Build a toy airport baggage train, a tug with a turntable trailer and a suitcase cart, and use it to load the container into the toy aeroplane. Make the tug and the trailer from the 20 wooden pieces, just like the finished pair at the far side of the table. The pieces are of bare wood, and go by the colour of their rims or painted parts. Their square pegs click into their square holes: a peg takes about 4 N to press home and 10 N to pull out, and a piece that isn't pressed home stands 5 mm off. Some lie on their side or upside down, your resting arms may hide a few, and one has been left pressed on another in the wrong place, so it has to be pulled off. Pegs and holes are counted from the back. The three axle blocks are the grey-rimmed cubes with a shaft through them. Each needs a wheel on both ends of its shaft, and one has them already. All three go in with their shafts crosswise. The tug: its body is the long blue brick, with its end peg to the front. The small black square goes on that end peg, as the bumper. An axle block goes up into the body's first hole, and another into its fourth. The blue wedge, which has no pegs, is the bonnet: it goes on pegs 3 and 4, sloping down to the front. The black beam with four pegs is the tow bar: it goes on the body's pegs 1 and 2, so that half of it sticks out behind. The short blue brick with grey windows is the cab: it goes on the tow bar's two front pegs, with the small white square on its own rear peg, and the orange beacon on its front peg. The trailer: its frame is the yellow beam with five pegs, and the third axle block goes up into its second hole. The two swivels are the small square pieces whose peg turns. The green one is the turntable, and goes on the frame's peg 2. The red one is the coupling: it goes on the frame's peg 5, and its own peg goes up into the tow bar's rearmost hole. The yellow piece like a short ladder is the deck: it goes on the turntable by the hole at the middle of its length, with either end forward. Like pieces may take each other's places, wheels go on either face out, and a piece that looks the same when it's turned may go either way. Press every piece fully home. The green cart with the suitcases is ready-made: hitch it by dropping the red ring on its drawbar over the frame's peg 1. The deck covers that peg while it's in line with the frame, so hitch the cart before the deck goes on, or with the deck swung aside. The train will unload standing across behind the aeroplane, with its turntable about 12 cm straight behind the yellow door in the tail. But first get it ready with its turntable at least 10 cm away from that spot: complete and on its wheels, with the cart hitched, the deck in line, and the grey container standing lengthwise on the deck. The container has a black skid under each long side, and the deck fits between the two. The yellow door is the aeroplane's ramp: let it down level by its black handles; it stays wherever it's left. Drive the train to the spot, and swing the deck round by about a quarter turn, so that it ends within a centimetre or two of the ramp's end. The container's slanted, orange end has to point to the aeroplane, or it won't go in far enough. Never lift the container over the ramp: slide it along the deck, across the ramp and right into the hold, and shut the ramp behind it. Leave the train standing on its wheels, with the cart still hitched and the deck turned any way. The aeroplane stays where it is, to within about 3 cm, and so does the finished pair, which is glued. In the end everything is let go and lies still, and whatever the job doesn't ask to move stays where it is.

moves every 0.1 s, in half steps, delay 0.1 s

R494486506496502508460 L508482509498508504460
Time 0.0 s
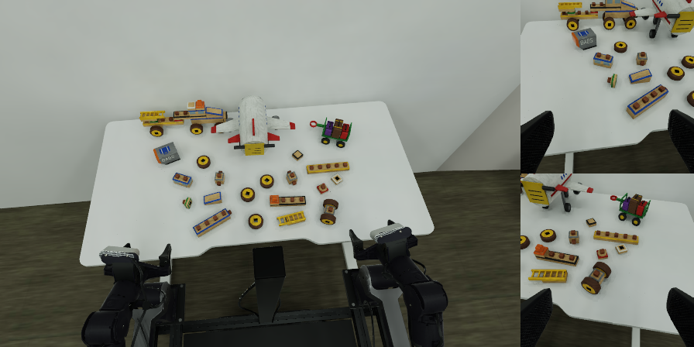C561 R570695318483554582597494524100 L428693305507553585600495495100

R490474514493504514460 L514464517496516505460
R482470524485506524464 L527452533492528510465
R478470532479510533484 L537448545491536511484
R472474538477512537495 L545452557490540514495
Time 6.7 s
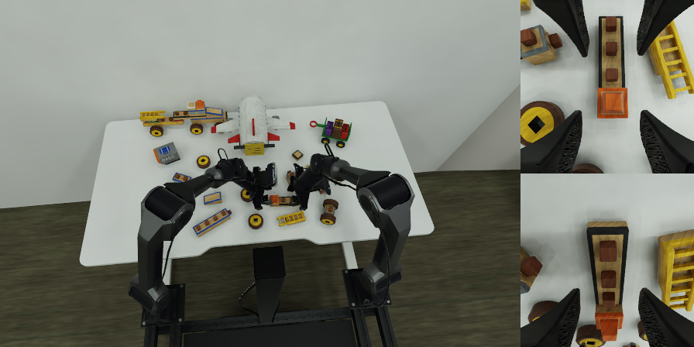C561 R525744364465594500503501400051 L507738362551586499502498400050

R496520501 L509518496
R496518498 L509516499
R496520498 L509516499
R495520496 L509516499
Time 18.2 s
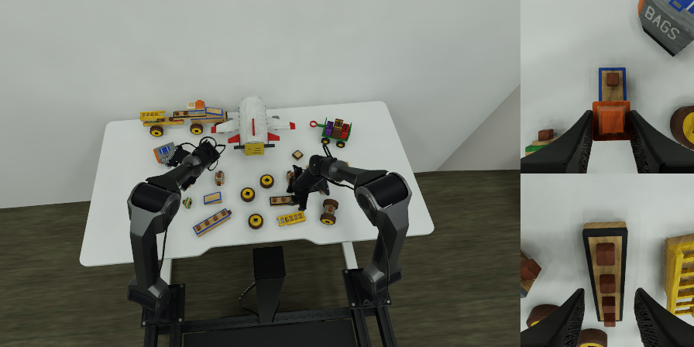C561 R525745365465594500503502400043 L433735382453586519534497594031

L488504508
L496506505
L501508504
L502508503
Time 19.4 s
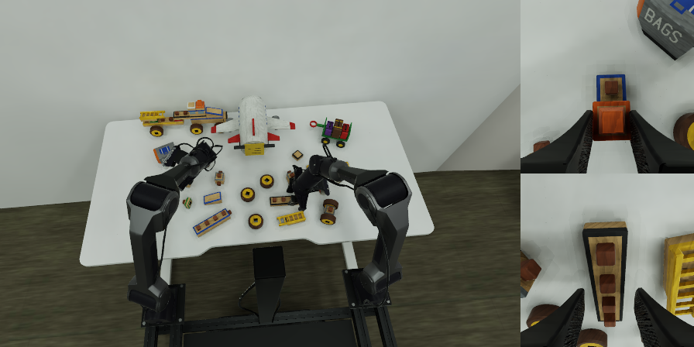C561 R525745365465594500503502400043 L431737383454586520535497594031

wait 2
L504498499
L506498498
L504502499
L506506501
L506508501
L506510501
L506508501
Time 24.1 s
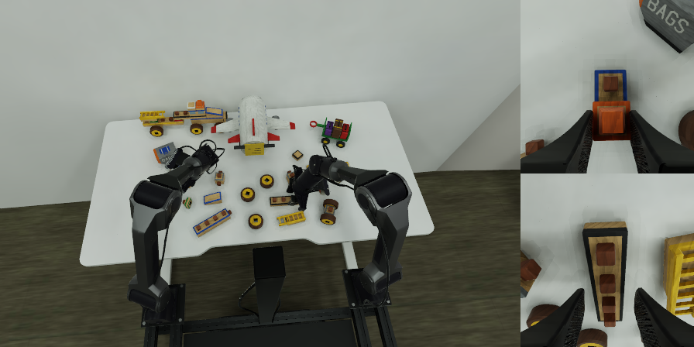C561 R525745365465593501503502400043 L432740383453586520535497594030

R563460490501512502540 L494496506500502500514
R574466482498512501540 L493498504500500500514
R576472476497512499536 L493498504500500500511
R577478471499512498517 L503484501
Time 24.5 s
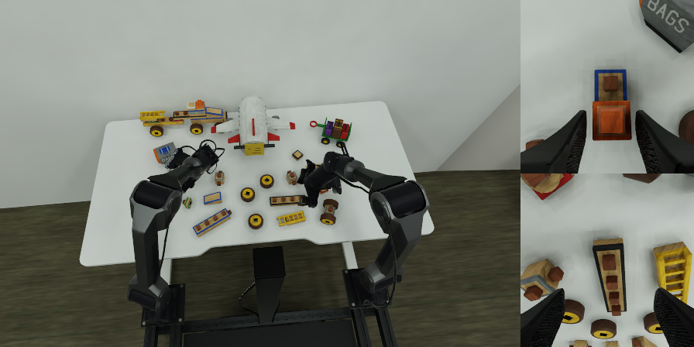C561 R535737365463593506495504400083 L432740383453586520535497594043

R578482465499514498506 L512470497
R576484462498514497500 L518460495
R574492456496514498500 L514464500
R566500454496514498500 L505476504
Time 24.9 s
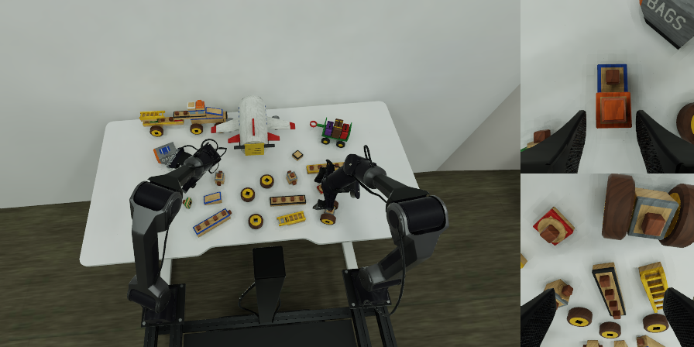C561 R548733361464593511485505401094 L434737382453586519535498594043

R557506455496512498500 L499486506
R547506462497510499500 L497488507
R530506473497506499500 L497490507
R518514476494504499500 L497490507
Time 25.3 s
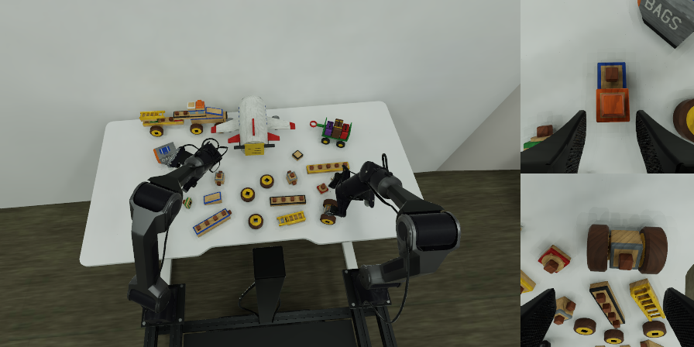C561 R557732356466593513476505403094 L435736381453586519535498594043

R510522479494502499500 L496492505
R508524480494504499500 L498494504
R507524486 L497496502
R507524488497504499500 L496498501
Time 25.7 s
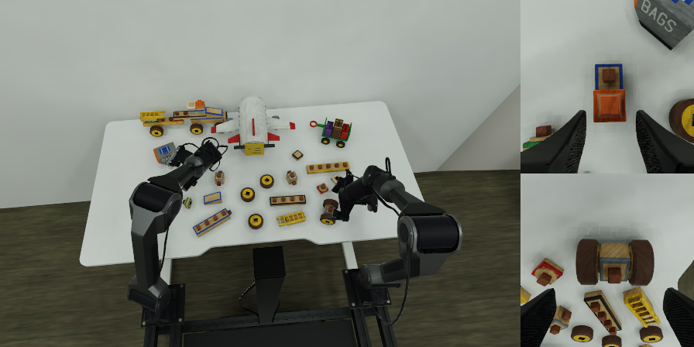C561 R559734353466593512474503403094 L435735382453586520535498593043

R507524488
R507524488496504501500
R505522489496504501500
R502518492
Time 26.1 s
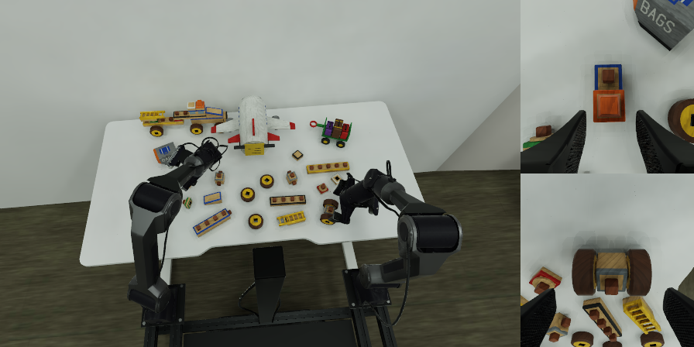C561 R561736352467594512473503404094 L435735382454586520535497593043

R500514493
R498512494
R498512494
R498510494
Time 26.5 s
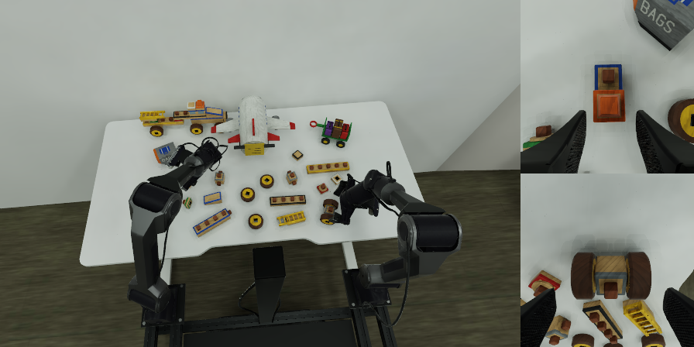C561 R561737352467594512472503404094 L435735382454586520535497593043

R498510494
R499508496
R501506497
hold
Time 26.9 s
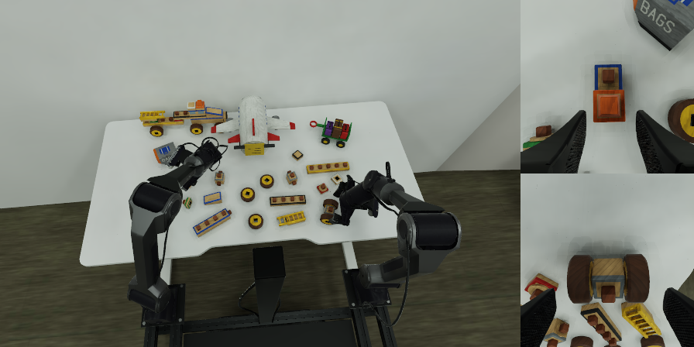C561 R561738351467594511472502404094 L435735382454586520535497593043

hold
hold
hold
R494516502
R491528504500498500500
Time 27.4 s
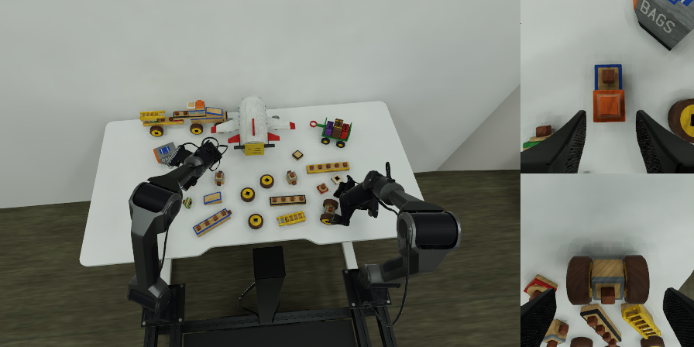C561 R561739351467594511472501404094 L435735382454586520535497593043

R487532506501496502500
R489522505
R488518503
R489516502
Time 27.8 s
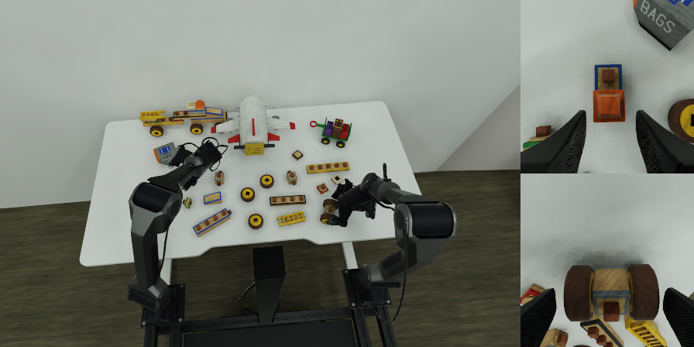C561 R560743352467594511471501404094 L435735382454586520535497593043

R488516501
R488516501
R488516501
R489516502
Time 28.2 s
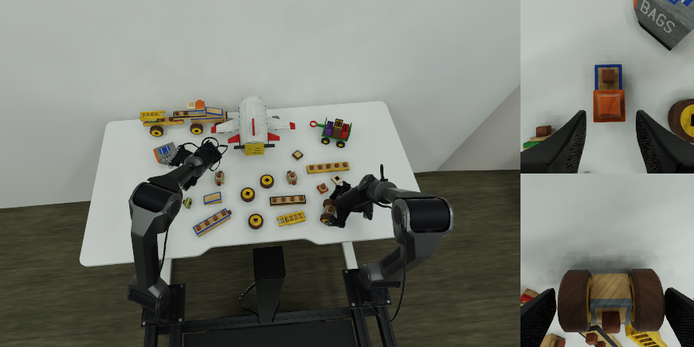C561 R559746352466593511472501404094 L435735382453586520535497593043

R491512501
R493506500
R494502499
R493500497
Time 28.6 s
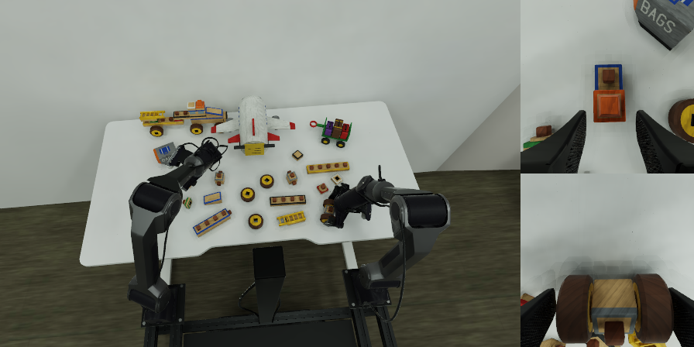C561 R559748353466593512472502404094 L435735382453586520535497593043

R493500497
R496500498500498500460
R497500499500498500460
R498500501500498500460
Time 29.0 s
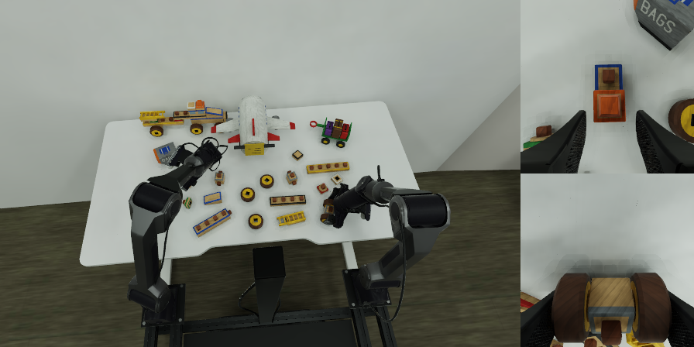C561 R558748353466593511472502404078 L435735382453586520535497593043

R498500501500500500460
R500500500500500500460
R498500501500500500460
hold
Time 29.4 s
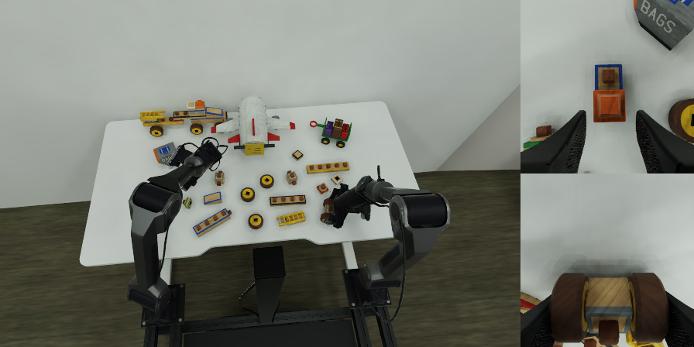C561 R558748353466593511473502404076 L435735382453586520535497593043

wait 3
R502474503500504500490
R505450504500508500490
R514452517500524500490
R521464532502536499490
R526480540502546499490
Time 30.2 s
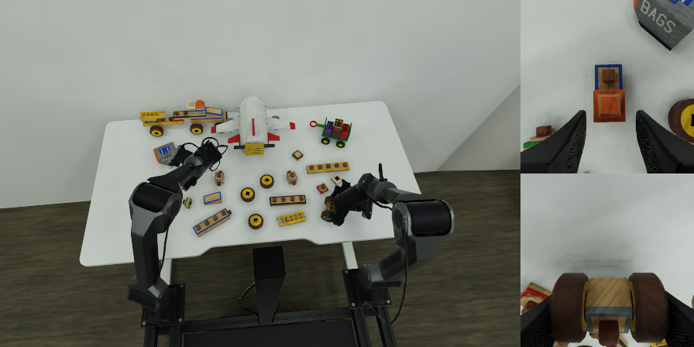C561 R558744353467594513466501406076 L435735382453586520535497593043

R533488546503550498490
R535494549505550497490
R534498547505546497490
R525500534503532498490
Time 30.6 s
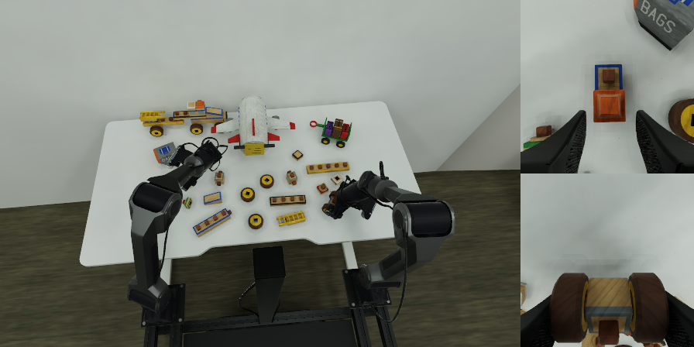C561 R562743358472594519444500417076 L435735382453586520535497593043

R520506527502524499490
R518510524502518499490
R514510522502516499490
R512508518503512498490
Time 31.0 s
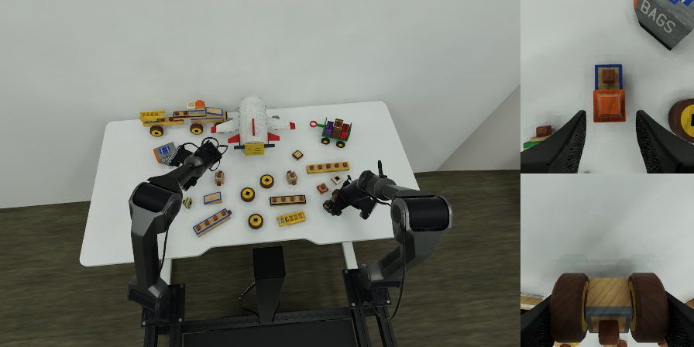C561 R564745360475595522435500424076 L435735382453586520535497593043

R510508515504508499490
R507510514503506501490
R506512508
R506512506
